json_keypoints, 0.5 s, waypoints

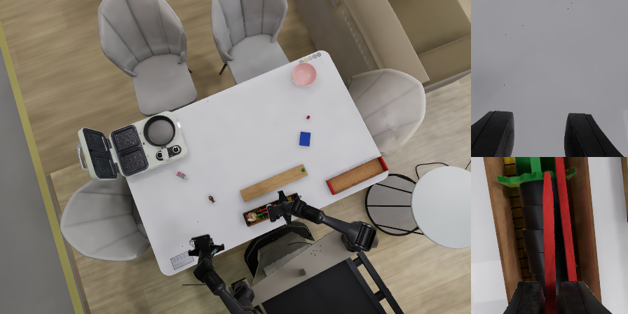R 279 -24 104, 7 23 -97, 99 -16 4, 6. L 286 341 159, 35 -11 -93, -27 -96 1, 25. Camera 401 135 1497, 13 -5 -99, -42 -91 -1
{"right": {"points": [270.4, -52.4, 220.7, 266.5, -22.2, 103.9, 291.8, -26.3, 104.8]}, "left": {"points": [243.0, 353.6, 270.9, 279.4, 318.8, 159.6, 291.7, 362.6, 159.2]}}

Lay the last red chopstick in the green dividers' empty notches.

{"right": {"points": [261.7, -31.1, 213.9, 252.4, 0.7, 98.0, 276.1, -1.0, 98.1]}, "left": {"points": [243.1, 353.6, 270.7, 279.6, 318.4, 159.5, 292.1, 362.9, 159.1]}}
